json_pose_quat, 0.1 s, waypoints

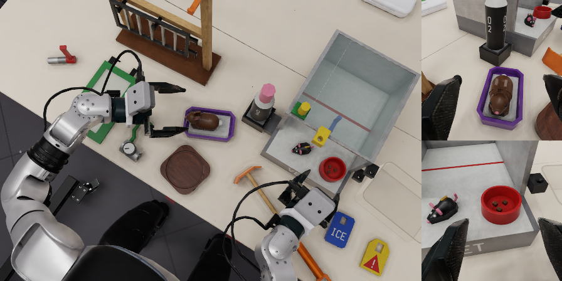R 340 -172 79, 92 -16 -34, -18 -98 -1, 66. L 322 142 104, 58 -77 -26, -80 -60 0, 77. Camera 145 -36 849, 20 12 -97, 52 -85 0
{"right": {"position": [0.340, -0.172, 0.079], "rotation": [0.048, 0.816, -0.074, 0.571], "gripper": 0.066}, "left": {"position": [0.322, 0.142, 0.104], "rotation": [0.271, 0.709, -0.354, 0.546], "gripper": 0.077}}

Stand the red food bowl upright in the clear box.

{"right": {"position": [0.357, -0.175, 0.075], "rotation": [0.049, 0.814, -0.074, 0.574], "gripper": 0.067}, "left": {"rotation": [0.272, 0.709, -0.354, 0.545], "gripper": 0.076}}
